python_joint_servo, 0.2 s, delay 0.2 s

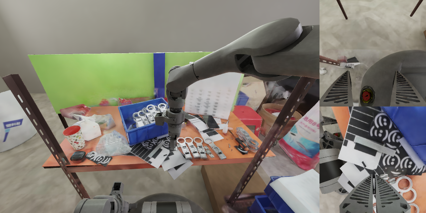R joints 36 -7 -129 -75 83 -56 31, 374 -42 44, 0 0 -100, 96 -27 0, 4. L joints 95 -1 1 -114 1 65 0, 215 224 -228, 41 0 -91, 0 -100 0, 119. Base. Camera -121 24 588, 87 1 -50, 0 -100 -1
right.servo_j([0.633, -0.121, -2.244, -1.314, 1.442, -0.976, 0.537])
right.gripper.move(0.004)
left.servo_j([1.656, -0.012, 0.009, -1.997, 0.013, 1.137, 0.003])
left.gripper.move(0.119)
base.move(0.000, 0.000, 0.000)

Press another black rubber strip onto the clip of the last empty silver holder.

right.servo_j([0.614, -0.227, -2.220, -1.341, 1.264, -0.879, 0.619])
right.gripper.move(0.000)
